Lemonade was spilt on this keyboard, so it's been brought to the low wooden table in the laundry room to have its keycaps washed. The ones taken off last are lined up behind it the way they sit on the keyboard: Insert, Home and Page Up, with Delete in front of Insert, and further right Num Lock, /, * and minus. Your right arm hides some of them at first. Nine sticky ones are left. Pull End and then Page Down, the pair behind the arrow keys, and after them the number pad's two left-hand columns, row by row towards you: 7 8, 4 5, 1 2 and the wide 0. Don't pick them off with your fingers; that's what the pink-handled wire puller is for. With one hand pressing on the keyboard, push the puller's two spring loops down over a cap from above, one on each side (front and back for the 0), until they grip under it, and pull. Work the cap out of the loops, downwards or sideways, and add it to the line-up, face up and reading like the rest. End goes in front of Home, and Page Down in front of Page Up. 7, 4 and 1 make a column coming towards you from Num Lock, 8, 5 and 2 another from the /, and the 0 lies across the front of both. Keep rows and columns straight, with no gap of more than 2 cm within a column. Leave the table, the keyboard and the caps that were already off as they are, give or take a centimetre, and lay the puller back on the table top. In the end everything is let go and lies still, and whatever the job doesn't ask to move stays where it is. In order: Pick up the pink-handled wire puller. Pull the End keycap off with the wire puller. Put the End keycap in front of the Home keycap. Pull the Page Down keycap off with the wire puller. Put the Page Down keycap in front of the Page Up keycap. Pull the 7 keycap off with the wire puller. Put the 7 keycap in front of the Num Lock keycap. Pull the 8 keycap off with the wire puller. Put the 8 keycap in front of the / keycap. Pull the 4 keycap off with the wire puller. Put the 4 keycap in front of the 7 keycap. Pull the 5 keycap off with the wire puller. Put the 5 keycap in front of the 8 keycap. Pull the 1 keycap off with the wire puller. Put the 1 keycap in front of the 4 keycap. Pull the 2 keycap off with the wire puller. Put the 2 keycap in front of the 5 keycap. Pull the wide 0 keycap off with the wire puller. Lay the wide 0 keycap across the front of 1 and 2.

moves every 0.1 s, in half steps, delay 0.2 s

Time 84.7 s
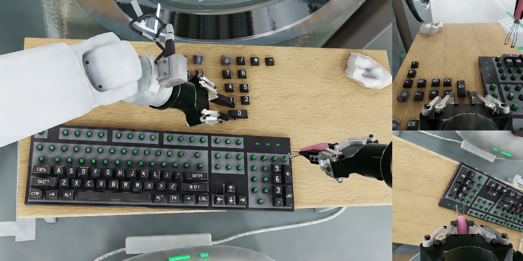C569 R582684302469590530412485454014e660555235 L563711327579561504506499400023e440617276

R516504532488542513490 L471444488
R521506541482556518490 L455436474502500500540
R526506548477564521490 L442436461500500500540
R530506552469568524490e515522528 L434440450500500500534
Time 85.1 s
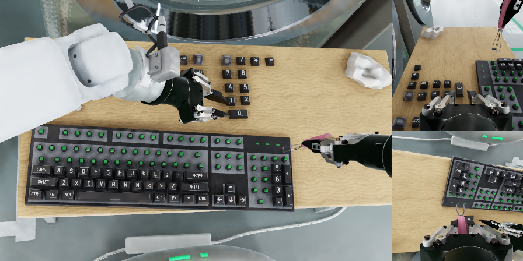C569 R584684307469590532405474481014e660556237 L558703326578562504506499400028e436613270

R531506556464568528490e522528533 L432446445500500500515
R527506560462566534490 L432452443500500498505
R529510558457564535490 L434456444
R534518554455560539490 L449470455
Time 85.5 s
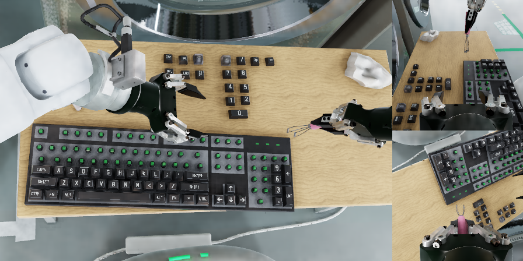C569 R588685316466591525416459534014e662560243 L544692317578562504506499400067e425609255

R536524555454556543490 L466476468
R536534549454554549490e558590537 L484488482
R539540545454554551490e563604530 L497494494
R534548534457552557490
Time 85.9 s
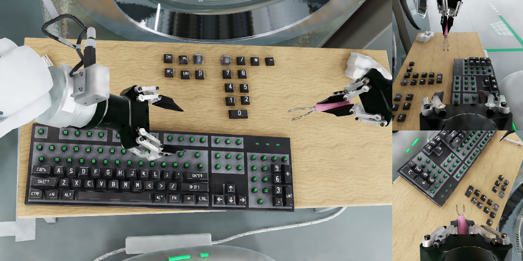C569 R593689326447584512452459578014e668570251 L534686309579561504506499400067e418609241

R535552528458550561490
R533562512462548562490
R530564506468546561490e554634484
R515556494478536552490e543620477
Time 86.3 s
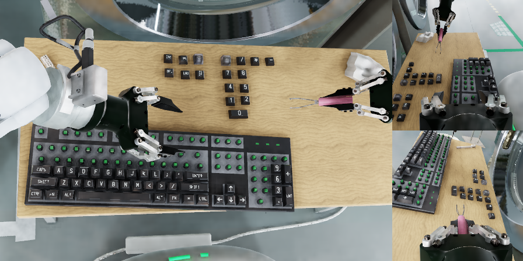C569 R599698332421560512499478598014e679591256 L534686308579561504506499400067e418609240

R509544495487532543490
R500526500494522532490
R500524496498514520490e509550491
R500510500501506508515e513538479
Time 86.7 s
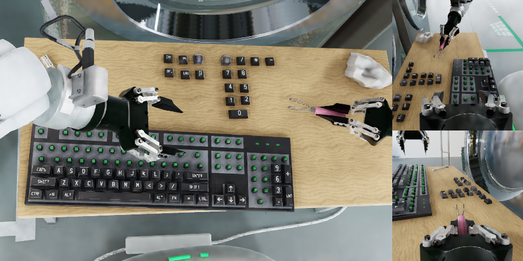C569 R601708331409532527528498596014e685612255 L534686308579561504506499400067e418609240

R501498504501504504515
R501494506502502502513
hold
hold
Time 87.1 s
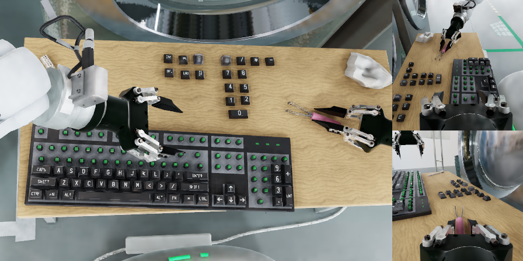C569 R601710331409527531532500595025e687618253 L534686308579561504506499400067e418609240

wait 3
R504480499
R508460497
R519442492502500500540
R530436488500500500540e528522403
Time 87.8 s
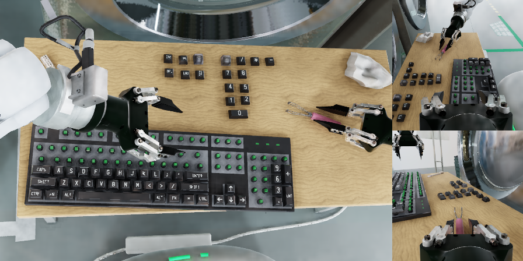C569 R602708331409527531532500595027e688618250 L534686308579561504506499400067e418609240

R540434487500502502530e525534394
R545426491504502502512
R539442493
R531456496
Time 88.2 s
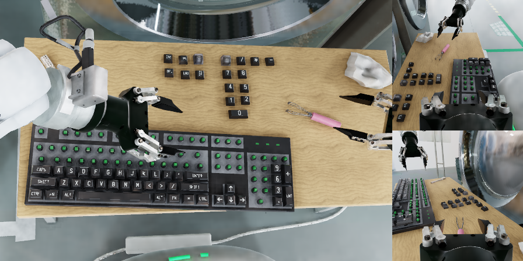C569 R608696328409528530531501595066e692621234 L534686308579561504506499400067e418609240

R515478496
R504490500
hold
hold
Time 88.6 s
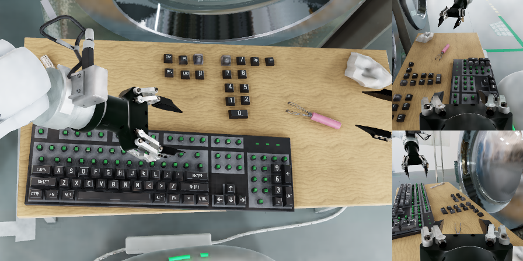C569 R613689327409527531532500595068e693625224 L534686308579561504506499400067e418609240

hold
hold
hold
hold
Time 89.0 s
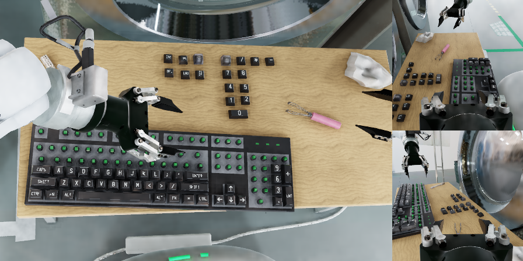C569 R613689327409527531532500595068e693625224 L534686308579561504506499400067e418609240

hold
hold
hold
hold
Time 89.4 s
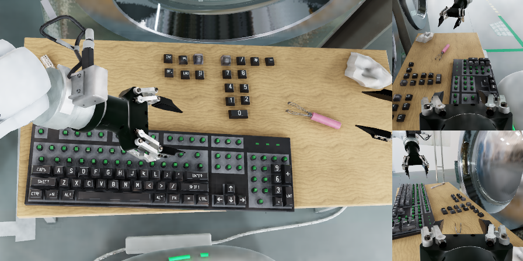C569 R613689327409527531532500595068e693625224 L534686308579561504506499400067e418609240

hold
hold
hold
hold
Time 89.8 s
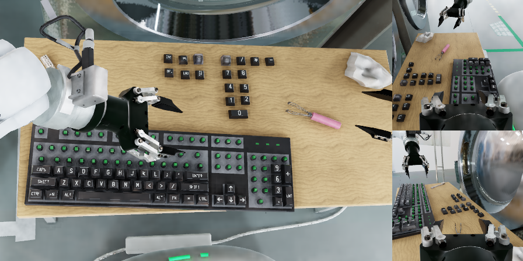C569 R613689327409527531532500595068e693625224 L534686308579561504506499400067e418609240

done
